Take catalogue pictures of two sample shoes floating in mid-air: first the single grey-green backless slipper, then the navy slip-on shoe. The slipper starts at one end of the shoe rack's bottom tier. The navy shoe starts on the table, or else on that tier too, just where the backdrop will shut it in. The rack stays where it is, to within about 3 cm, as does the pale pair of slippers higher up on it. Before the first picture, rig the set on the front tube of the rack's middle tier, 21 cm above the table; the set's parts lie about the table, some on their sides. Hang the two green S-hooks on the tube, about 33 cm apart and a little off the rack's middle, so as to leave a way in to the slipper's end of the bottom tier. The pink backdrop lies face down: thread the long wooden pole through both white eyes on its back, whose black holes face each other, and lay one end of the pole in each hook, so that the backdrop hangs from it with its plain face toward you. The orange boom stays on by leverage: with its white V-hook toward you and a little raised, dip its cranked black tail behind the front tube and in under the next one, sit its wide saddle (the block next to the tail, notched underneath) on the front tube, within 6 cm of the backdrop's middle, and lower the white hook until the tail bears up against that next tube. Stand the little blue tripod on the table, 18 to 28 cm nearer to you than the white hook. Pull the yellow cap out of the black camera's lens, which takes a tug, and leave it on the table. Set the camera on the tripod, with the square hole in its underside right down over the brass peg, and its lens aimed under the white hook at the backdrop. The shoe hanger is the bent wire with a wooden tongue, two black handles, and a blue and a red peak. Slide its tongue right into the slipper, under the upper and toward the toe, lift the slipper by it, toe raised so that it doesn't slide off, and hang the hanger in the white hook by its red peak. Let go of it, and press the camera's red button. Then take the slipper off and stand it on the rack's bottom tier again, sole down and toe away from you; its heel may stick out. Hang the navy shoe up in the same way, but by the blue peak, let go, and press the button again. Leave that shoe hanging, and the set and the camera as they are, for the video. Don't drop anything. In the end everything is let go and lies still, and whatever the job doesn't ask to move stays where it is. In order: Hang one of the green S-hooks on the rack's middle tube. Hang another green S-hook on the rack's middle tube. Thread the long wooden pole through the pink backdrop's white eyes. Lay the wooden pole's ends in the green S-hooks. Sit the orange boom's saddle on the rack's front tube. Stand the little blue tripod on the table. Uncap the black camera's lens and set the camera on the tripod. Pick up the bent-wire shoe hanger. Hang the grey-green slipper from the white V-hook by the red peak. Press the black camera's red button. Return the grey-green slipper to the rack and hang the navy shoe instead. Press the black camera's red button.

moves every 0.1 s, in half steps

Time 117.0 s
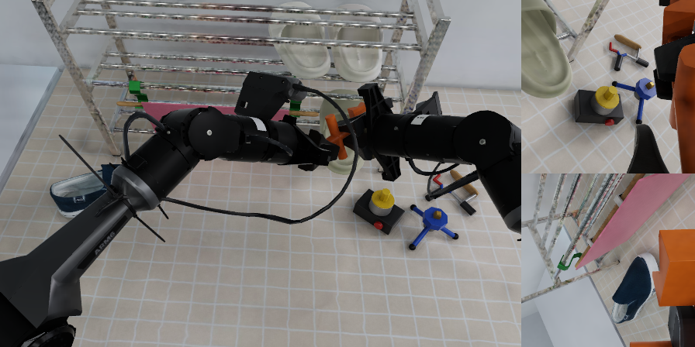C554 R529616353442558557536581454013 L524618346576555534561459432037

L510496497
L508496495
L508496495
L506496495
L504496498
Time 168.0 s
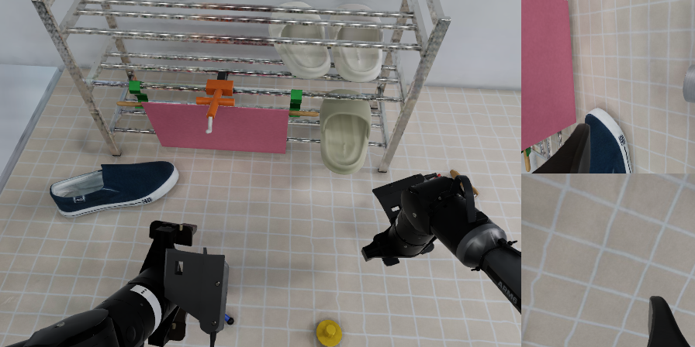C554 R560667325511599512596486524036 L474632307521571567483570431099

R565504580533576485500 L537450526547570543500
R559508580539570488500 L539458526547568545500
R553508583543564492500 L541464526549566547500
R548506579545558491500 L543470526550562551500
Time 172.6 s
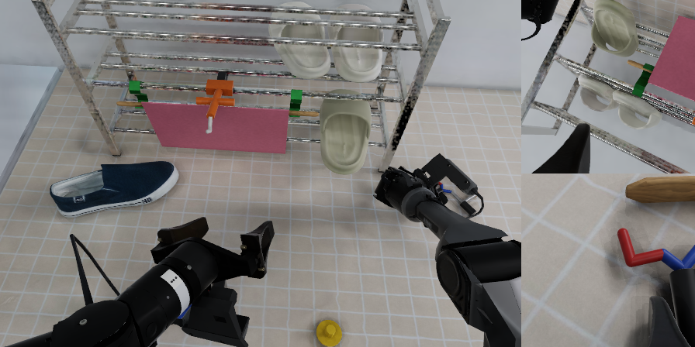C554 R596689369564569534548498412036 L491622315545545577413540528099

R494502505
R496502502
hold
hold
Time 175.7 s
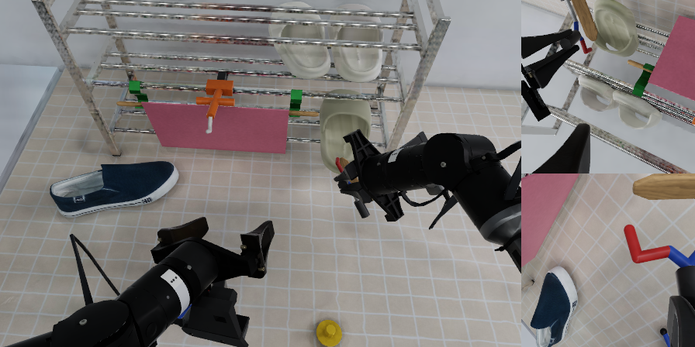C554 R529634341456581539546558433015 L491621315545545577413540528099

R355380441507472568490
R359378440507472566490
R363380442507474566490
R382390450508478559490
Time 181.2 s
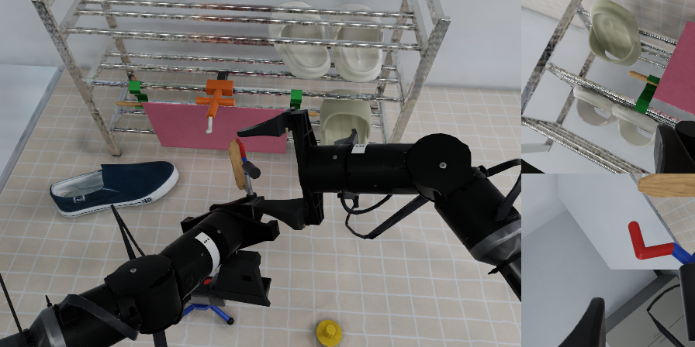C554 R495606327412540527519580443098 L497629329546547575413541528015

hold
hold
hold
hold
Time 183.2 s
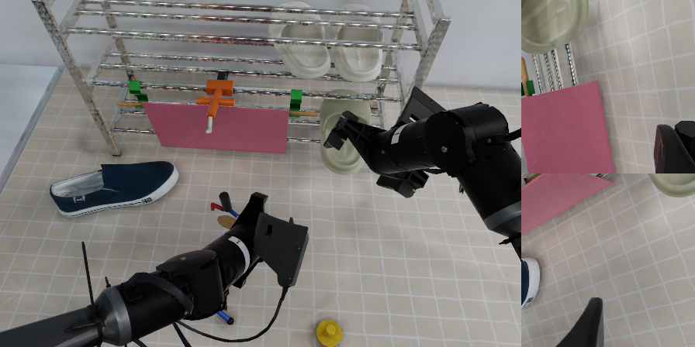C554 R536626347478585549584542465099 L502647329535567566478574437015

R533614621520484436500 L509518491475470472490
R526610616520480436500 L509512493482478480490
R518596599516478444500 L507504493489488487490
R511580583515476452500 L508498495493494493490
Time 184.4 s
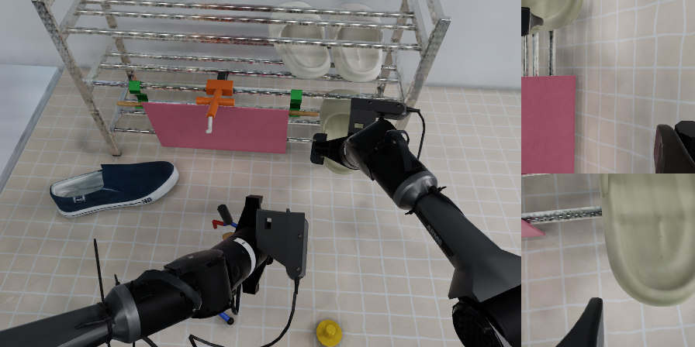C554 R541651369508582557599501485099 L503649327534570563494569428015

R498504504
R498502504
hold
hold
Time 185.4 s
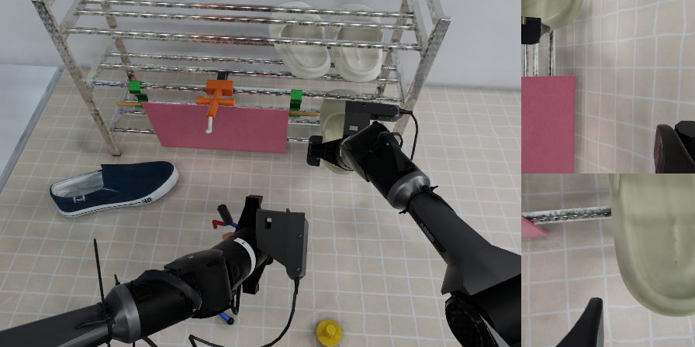C554 R540655371506582557599501487099 L503649327534570563494569428015

R509546525
R510536523
R508528523
R508522521
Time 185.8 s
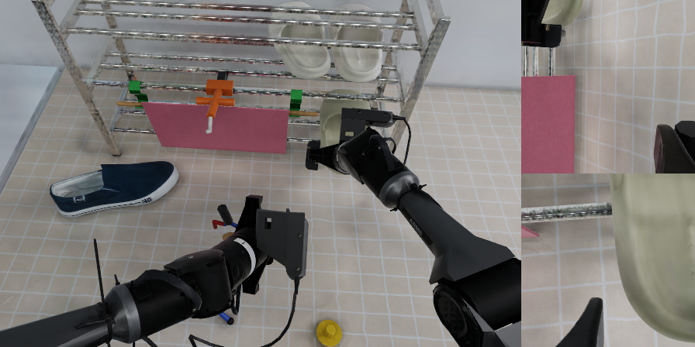C554 R540663375507582556599500488099 L503649327534570563494569428015

R508518519
R508516517
R508512515
R507510513
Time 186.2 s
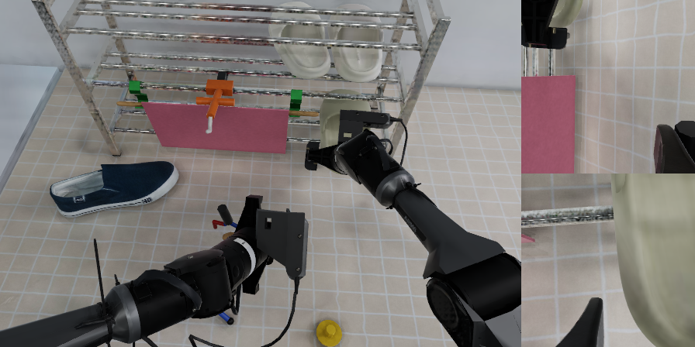C554 R540667378507582556599501488099 L503649327534570563494569428015

R509510513
R509510513
R507510513
R507508509
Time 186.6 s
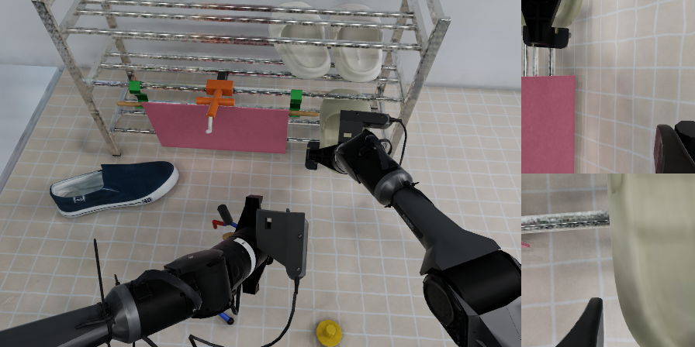C554 R541669379507582557599501487099 L503649327534570563494569428015

R505504506
R504500504
R504500504
R504500504
R504500504
R504498502
R504498502
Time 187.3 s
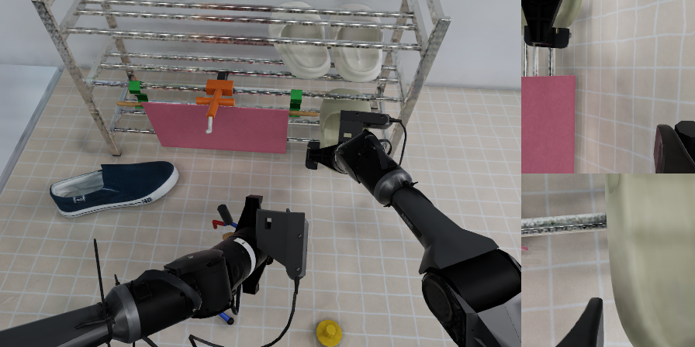C554 R541669380507582557599501487099 L503649327534570563494569428015

hold
hold
R502498500502502500460
R500498500502500500460
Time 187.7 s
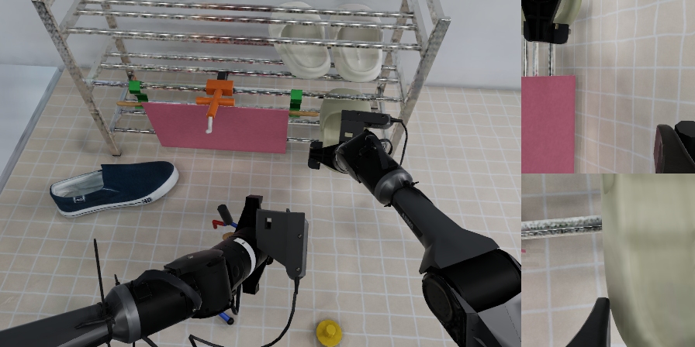C554 R542669380507582557599501486092 L503649327534570563494569428015

R500500498502500500460
R498500498500500500460
R498500498500500500460
hold
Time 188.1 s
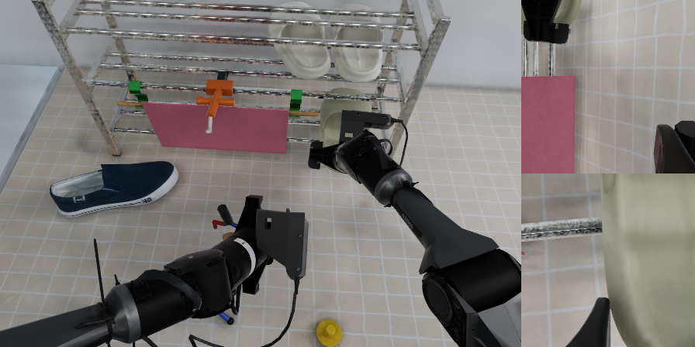C554 R542669380508582557599501486092 L503649327534570563494569428015

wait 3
R500488498
R500478498
R501470490
R500462482
R496462464
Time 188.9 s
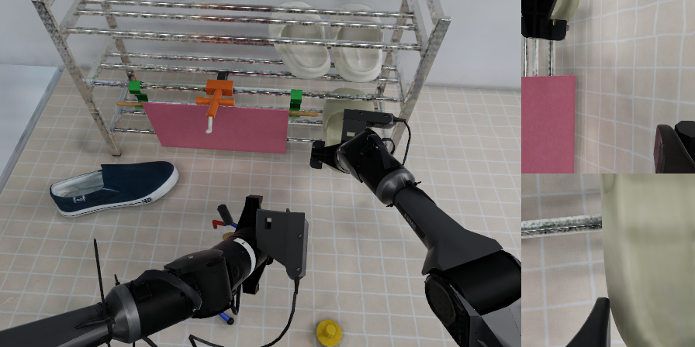C554 R543667378509582556599500485092 L503649327534570563494569428015

R493468448
R489478433
R489484429
R488484423506498501490
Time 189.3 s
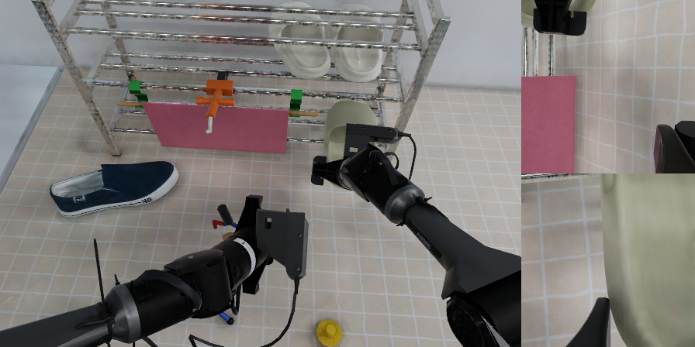C554 R542666366509583554599499484092 L503649327534570563494569428015

R488482419506498501490
R487482417506498503490
R487484415506498503490
R487484409504492504490
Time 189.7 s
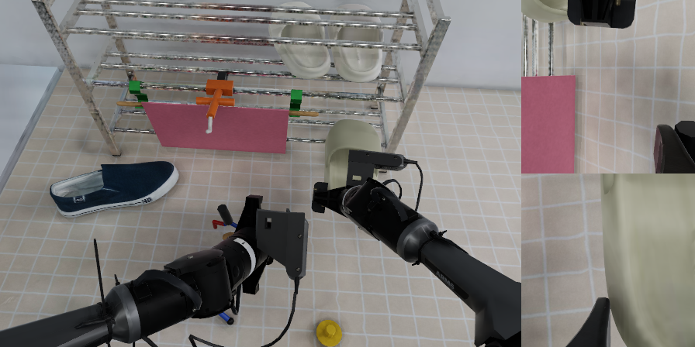C554 R541665352509583555599500485092 L503649327534570563494569428015

R486486405504486502490
R483482417504470502490
R481482432506456501490
R480480458506450499490
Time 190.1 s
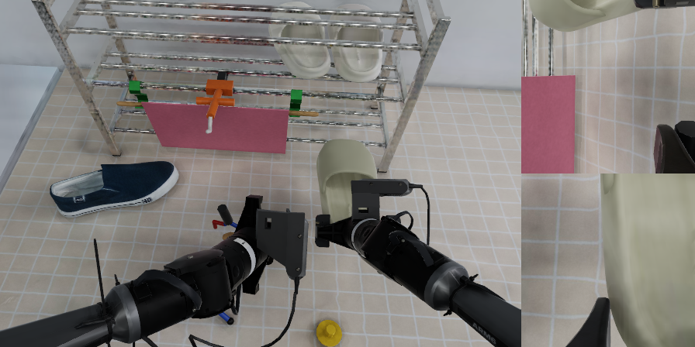C554 R539664336499583556600500502092 L503649327534570563494569428015

R481480476506452501490
R485482491504460502490
R487484495504464502490
R488484499504466502490
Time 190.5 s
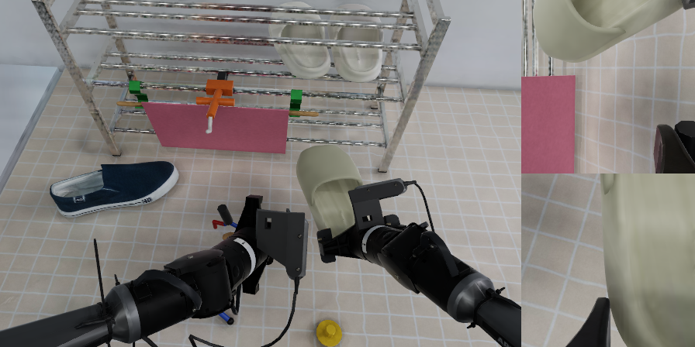C554 R538663332487583554597500525092 L503649327534570563494569428015

R488486501504466502490
R484488506506466503490
R483490510506466503490
R481494514506468503490
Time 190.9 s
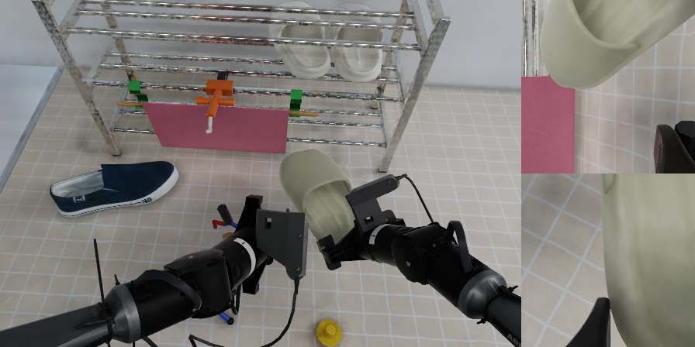C554 R536663331476583550590500543092 L503649327534570563494569428015

R482498518506468503490
R479506526504468504490
R475508533504466502490
R472514537504466502490
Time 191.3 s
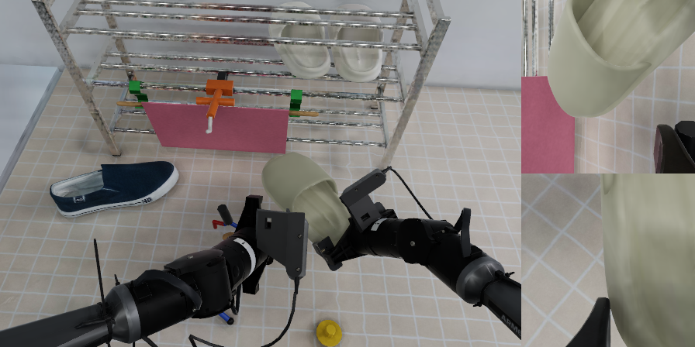C554 R533666334466583545580500560092 L503649327534570563494569428015

R472520539502464502490
R465530548502460502490
R460538556502454504490
R451550567502444504490
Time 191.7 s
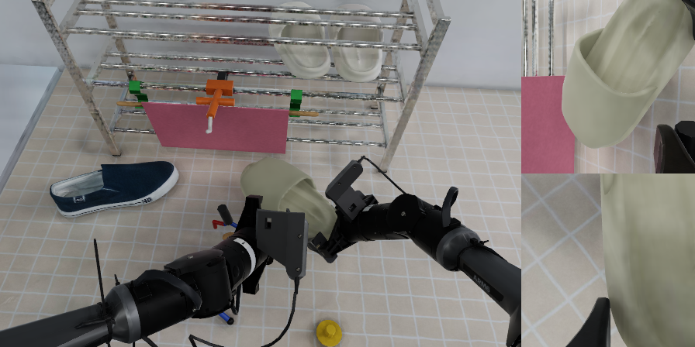C554 R528673342457583537564499577092 L503649327534570563494569428015

R445556572502438504490
R450556563500444504490
R455552551500452504490
R471540529500472504490
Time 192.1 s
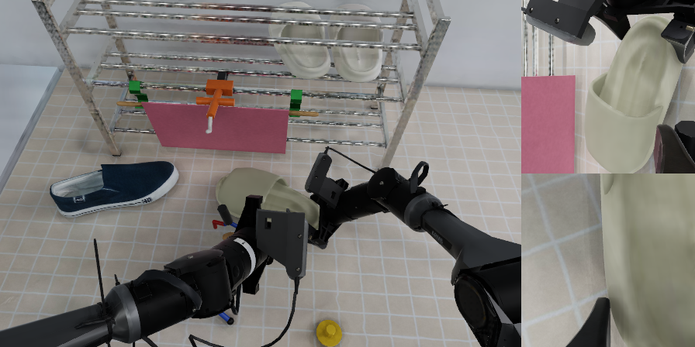C554 R522684352449583523539498592092 L503649327534570563494569428015

R481530514498486504490
R490518505499496506490
R490510505499498506490
R492508503
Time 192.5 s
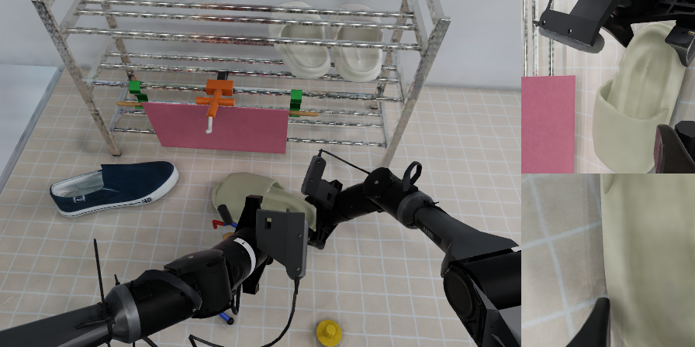C554 R521687353447582521535499593092 L503649327534570563494569428015

R494506501
R494504501
R494504501
R494504501
R494504501
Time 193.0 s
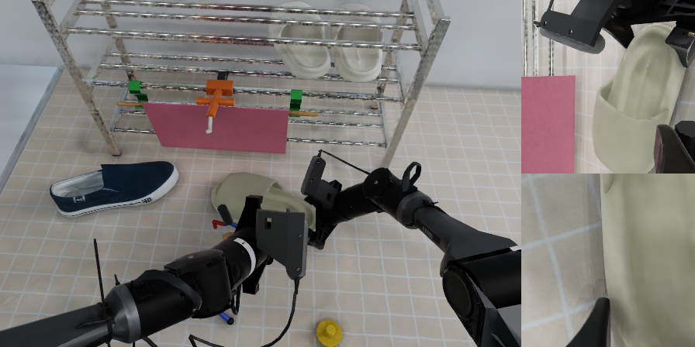C554 R521688353447582521535499594092 L503649327534570563494569428015

R496502500
hold
hold
hold
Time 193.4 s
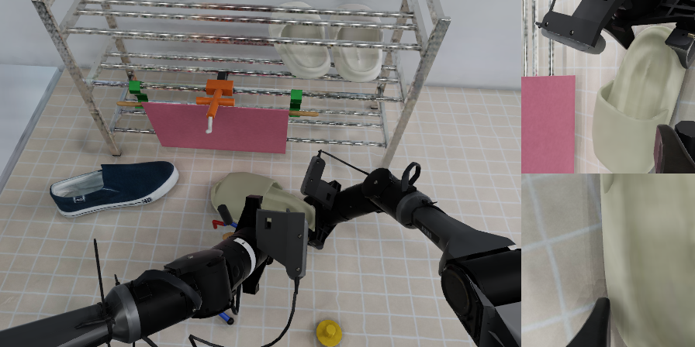C554 R520688353446582521535500594092 L503649327534570563494569428015

hold
hold
R498498500500500502514
R498498500500500502509
R500498500500500500507
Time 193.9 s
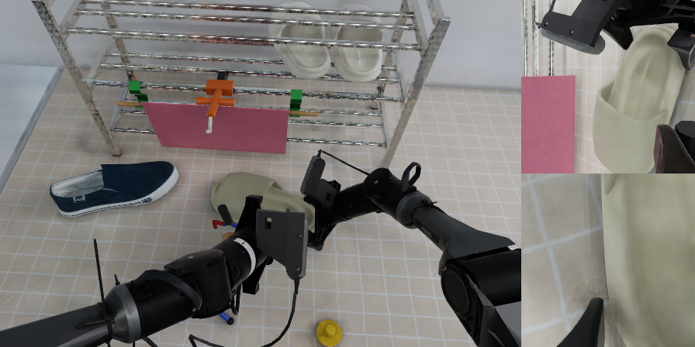C554 R520688353446581520535500594099 L503649327534570563494569428015

hold
hold
hold
hold
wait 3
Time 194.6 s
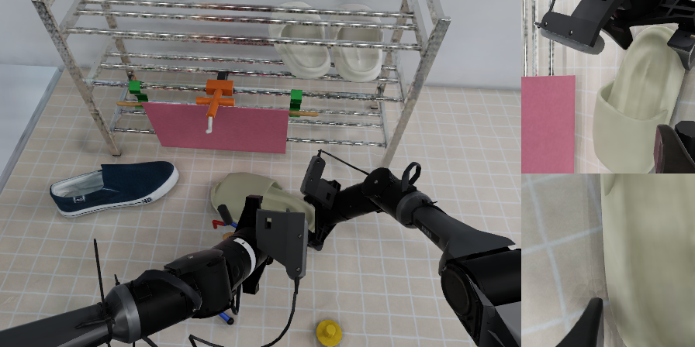C554 R520688353446581520535500594099 L503649327534570563494569428015

R510488495 L500488498
R517476492 L498476496
R535452484 L493436493500504500490
R550434477500502502500 L491400487
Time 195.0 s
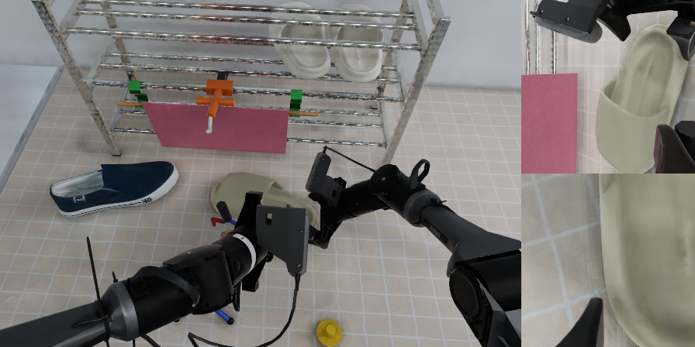C554 R522685353446581521535500594099 L502647327533570563494568427015

R564432473499508506500 L519412512502508500490
R568438473497516510500 L546444541502508500490
R572448473495522515500 L572512571502508500490
R568452475496526519500 L583568586500506502490
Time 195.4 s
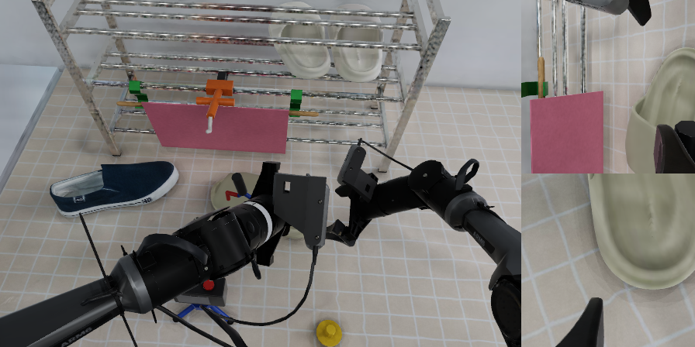C554 R536673349444579525544503590099 L510638335536570562491569428015

R568452475496528522500 L590594589
R568452477496528522500 L592592589502506498490
R568452477498530524500 L580570578504506496490
R568452477498530524500 L569554567505504493490
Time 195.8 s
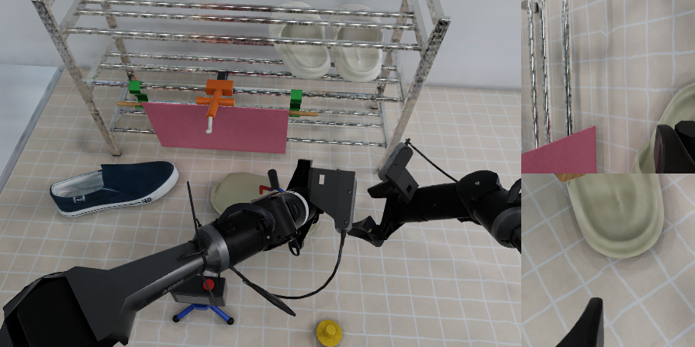C554 R548665346441573534558510581099 L524655348536572560489567426015

R582442473497536526500 L549532549506504495490
R595434470495540531500 L536518535506504495490
R595434470495540533500 L520502518
R587440471497538530500 L511492509
